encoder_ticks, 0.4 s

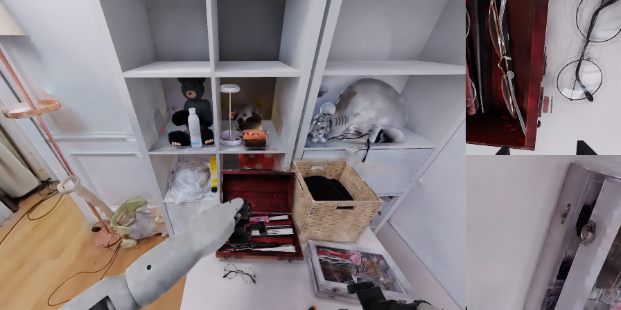R joints 30 -63 7 136 45 -36 65, 325 -302 177, 34 -2 -94, 93 14 33, 80. L joints 37 28 -55 -98 -56 54 100, 533 43 171, 6 0 -100, -100 -5 -6, 33. Torso joints -248. Base. Head 0 33. Camera 150 60 828, 83 0 -55, 0 -100 0
2386,1334,2126,3593,2557,1637,2784,80,2466,2364,1427,936,1412,2664,3182,33,-248,0,0,2048,2048,2427

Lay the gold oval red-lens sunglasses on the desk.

2386,1334,2126,3593,2557,1637,2784,79,2466,2364,1427,936,1412,2664,3182,34,-248,20,-1,2048,2048,2427
